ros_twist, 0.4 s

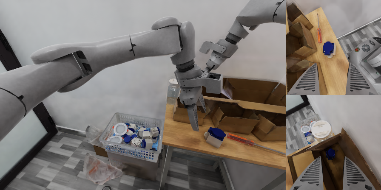R 645 -299 174, 20 29 -94, 73 -68 -5, 68. L 394 -218 124, -7 -40 -91, -78 59 -20, 95. Base. Camera 42 27 470, 84 -1 -54, -1 -100 0

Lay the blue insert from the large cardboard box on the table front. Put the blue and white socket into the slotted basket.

right_twist: {linear: {x: 0.001, y: 0.005, z: -0.127}, angular: {x: 0.17, y: 0.06, z: 0.05}}
right_gripper: {position: 0.069}
left_twist: {linear: {x: -0.014, y: -0.156, z: -0.005}, angular: {x: 0.00, y: 0.42, z: -0.03}}
left_gripper: {position: 0.096}
cmd_vel: {linear: {x: 0.000, y: 0.000}, angular: {z: 0.000}}
